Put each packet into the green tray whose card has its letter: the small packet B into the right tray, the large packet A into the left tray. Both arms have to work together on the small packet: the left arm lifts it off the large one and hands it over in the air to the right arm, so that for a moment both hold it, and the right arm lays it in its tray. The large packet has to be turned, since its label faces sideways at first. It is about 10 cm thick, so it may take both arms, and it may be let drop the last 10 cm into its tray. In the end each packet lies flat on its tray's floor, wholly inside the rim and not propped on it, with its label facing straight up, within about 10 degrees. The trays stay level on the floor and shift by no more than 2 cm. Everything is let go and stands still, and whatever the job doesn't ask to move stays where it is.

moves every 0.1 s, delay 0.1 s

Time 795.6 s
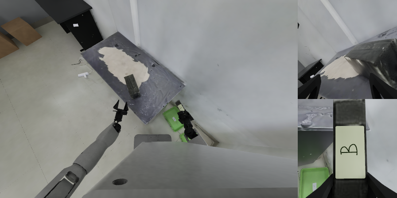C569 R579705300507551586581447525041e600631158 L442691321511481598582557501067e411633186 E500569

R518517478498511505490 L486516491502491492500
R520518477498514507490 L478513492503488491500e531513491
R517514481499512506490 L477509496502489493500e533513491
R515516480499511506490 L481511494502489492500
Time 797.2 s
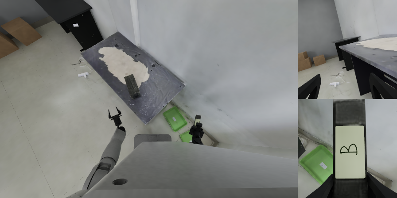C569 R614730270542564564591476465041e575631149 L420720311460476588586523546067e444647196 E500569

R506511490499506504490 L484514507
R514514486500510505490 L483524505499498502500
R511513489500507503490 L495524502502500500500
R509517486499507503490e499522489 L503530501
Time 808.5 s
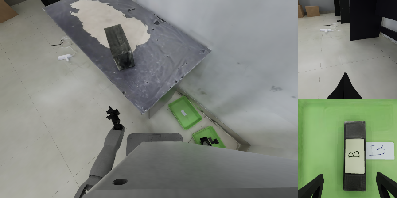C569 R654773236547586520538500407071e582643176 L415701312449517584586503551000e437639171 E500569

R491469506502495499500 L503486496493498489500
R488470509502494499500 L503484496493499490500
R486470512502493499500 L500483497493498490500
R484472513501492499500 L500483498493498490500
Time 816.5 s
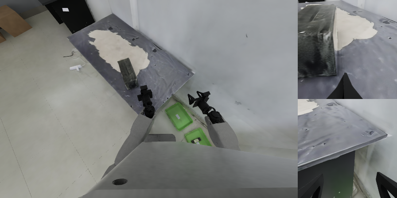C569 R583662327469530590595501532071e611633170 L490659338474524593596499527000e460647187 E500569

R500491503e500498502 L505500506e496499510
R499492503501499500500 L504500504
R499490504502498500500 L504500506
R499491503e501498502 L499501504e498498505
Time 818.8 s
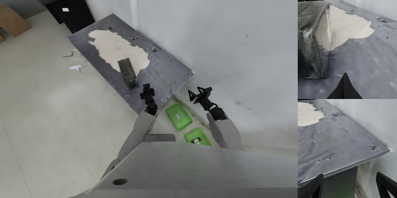C569 R581654330466526590594501535071e612634173 L493661341473524593596499528000e462648192 E500569

R492499503501499500460 L493500509501500501500
R484500507501498500460 L485500516e508500505
R476501509501497501464 L478501520e508500507
R470502513501497501480 L471502516
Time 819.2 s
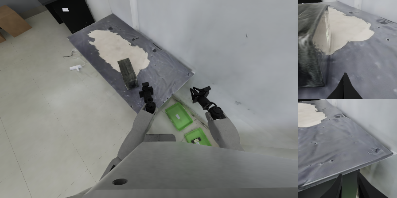C569 R576654332463525590593501538002e611635176 L487661347473522594596500528000e462648194 E500569

R468501515501497501500 L474501511
R476500511501497501500 L480501507
R477500511501497501500 L474500499500501501500
R472501513501497501500 L473500493
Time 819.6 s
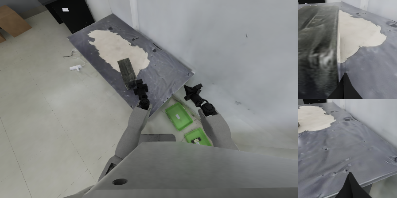C569 R566653337459523588591501542000e608638182 L480662350475523594596499526000e460648195 E500569

R475502509 L476501492e487497488
R473499510501498502500 L471502489499500502500
R471500513501497501500 L472500487
R476503510 L478500489
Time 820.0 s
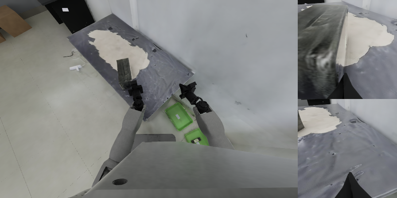C569 R554655341455522587589502546000e604641188 L470662347477523595597499524000e453647191 E500569

R473499512501497501500 L473502490500501501500
R471500514501497501500 L470500491
R476502510 L474500492
R473499511501497501500 L472500493500500501500
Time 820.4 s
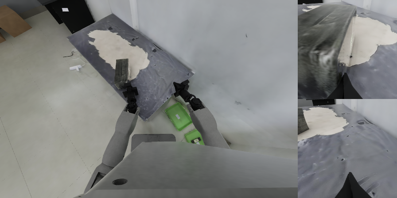C569 R544655344452521585587503549000e601644193 L460662344477522595597500523000e447646187 E500569

R469501513501497501500 L471499495
R475502510 L476499495500501500500
R472498511501497501500 L471500497500501501500
R468499513501496501500 L470500499
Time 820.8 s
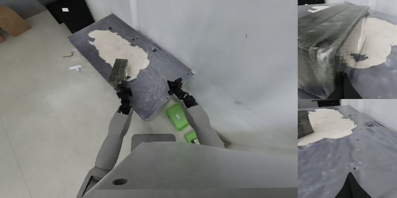C569 R534656349448520583585503552000e595646200 L451662343481522596598498520000e440644185 E500569

R476502510 L475499498
R472498511501497502500 L472498501500500502500
R468499513502497501500 L471500503500502501500
R474502510 L476500502
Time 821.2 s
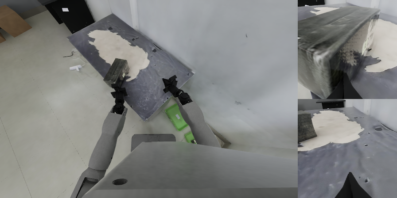C569 R525657353445519582583503555000e591647205 L444662344484521596598498517000e435643185 E500569

R471499510501497501500 L470500504e490496501
R468498513501496502500 L471500507500501500500e490497504
R476500511501497501500 L479501505
R471497511502497501500 L476499508500501501500
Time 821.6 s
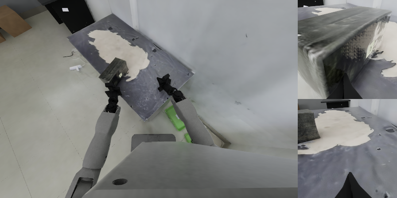C569 R515658357442517579581504559000e586648212 L433662346484521596599499517000e431642186 E500569

R467498512502497501500 L472498512
R473502509500497501500 L474497511
R471499509500496501500 L474496513501500501500
R468499512501496501500 L475498516
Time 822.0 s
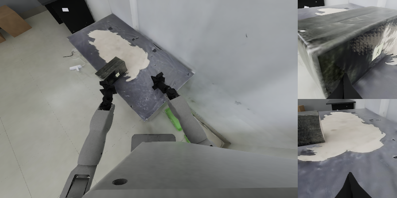C569 R504658359438516577578504562000e580649218 L424662350485521597599499515000e426641189 E500569

R475499512e481499515 L479498513
R470497510501497502500 L476495515501500501500
R465498512501496502500 L477497519501502500500
R472503508500497501500 L481498516
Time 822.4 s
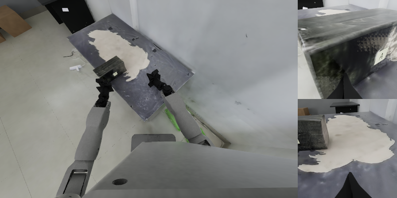C569 R494659365435514575576505565000e574648224 L418663356489521597599499512000e423641194 E500569

R471498510501497501500 L479495508
R467497513502496501500 L481495503502500500500
R473499511501497500500 L486497501
R470496509501497501500 L484498489502500500500
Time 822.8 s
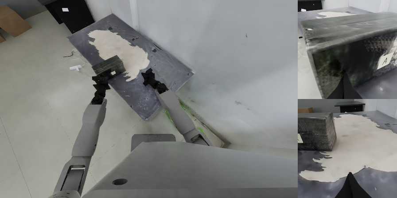C569 R484660369432514572573504568000e568647231 L411662359489519598599499511000e420640196 E500569

R470497510502497501500 L487497480503500499500
R473502508501497501500 L488500478502500500500e500496479
R477499505501497501500 L495501479502500500500
R483497505e497495514 L498499481
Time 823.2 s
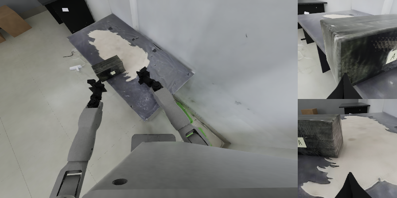C569 R475660372430512570571505570000e563646237 L406661352489515598599498512000e419639191 E500569

R486497505e500495513 L499498483502500499500
R488498503500498500500 L498500485
R493500503 L497499488
R495500502 L499499491501500499500
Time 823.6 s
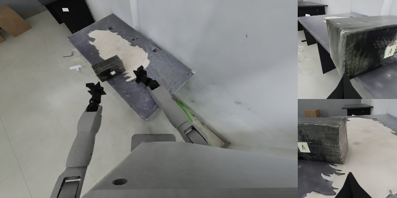C569 R471660373429512569570504572000e562645240 L406661347489513599599498512000e420638186 E500569

R493499501 L499498492
R491499501501499501500e502497508 L498499492
R491498502e503496509 L498498491501500499500
R493498502 L498498491
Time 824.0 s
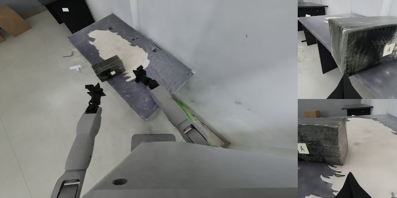C569 R468660373427511568569505573000e562644242 L406660344489511599599497511000e420637183 E500569

R498500502 L499499494
L500499497
L500498499
R498499500 L499498499
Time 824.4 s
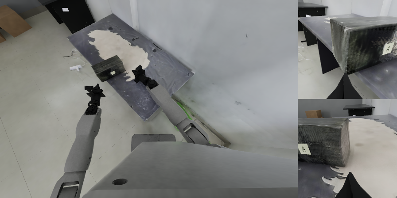C569 R468660374428511568569504572000e562644243 L405660343489511599599496511000e420637182 E500569

R498499500
hold
hold
hold
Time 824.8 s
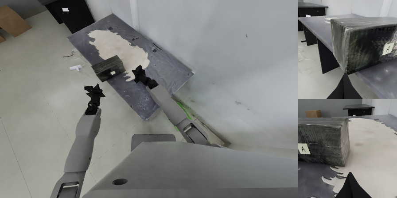C569 R468660374428511568569504572000e562643245 L405661343489511599599496511000e420637183 E500569

R494499506500498500500 L496499505500498500500
R489499511 L493499510500497500500
R482496521500496500500 L487498520501495500500
R475494526500494501500 L483498526501493500500
R476493526500495500500 L484497525500493500500
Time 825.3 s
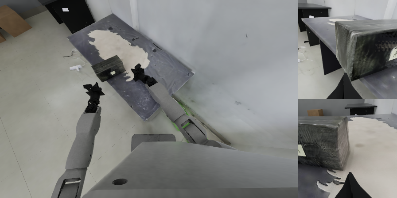C569 R462661382424512564565505576000e557639254 L399660350482510598598495519000e421639189 E500569

R476492526501496500500e486478538 L491497523500495500500
R473495526501495500500e484474541 L493499523500495500500
R476499525500494499500 L493500522500496500500
R475493522500496500500 L503499521
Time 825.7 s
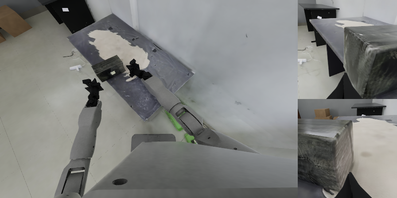C569 R453662390420512559560504580000e551631265 L397660357477510597597495524000e423641196 E500569

R470491515501497501500 L510498521500498501500
R465493500 L516499520
R466495490 L519499520
R470501484e493496501 L518498518
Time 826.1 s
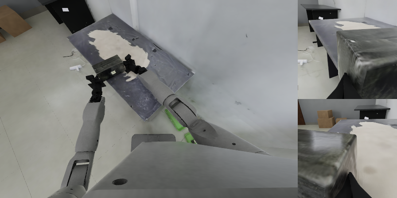C569 R444658396421510561561504579000e543624273 L399660363473510596596496528000e425643203 E500569

R466501478499496500500e494496501 L523498519
R468500477500493499500 L528499516500504499500
R469500476500492499500 L532499514500506498500
R468496474500491499500 L531495511500507498500
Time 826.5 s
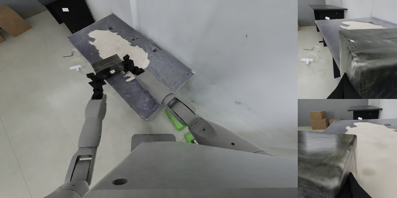C569 R443659396424510565565504576000e542623274 L398660366467511594594497533000e427643207 E500569

R468492474499491500500 L530491510501507498500
R470484473499491500500e507502499 L531483508501508499500
R472477471500491501500e513504499 L532476508501509499500
R480471468502492501500 L539471506502511499500e503500497
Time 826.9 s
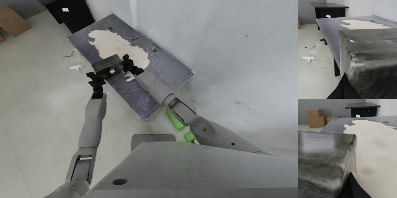C569 R444657396426513566567505574000e546625273 L398658366467513594594498533000e427643207 E500569

R486468465502494501500 L545469504503513499500e503500495
R494478458501496502500 L552478500502515498500
R500488454500497502500 L557488496501517498500
R496494456500496502500 L554492497501516499500
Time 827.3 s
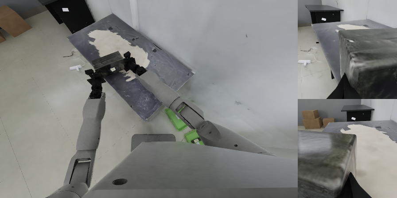C569 R452649391431512571572504569000e557631268 L405650364474512596596498526000e426643204 E500569

R496495457500497501500 L555494497501516498500
R498493457501498501500e522515475 L557493497502517498500
R500492456501498502500e522514473 L559492495502518499500
R501496455500498502500 L560494493501518499500
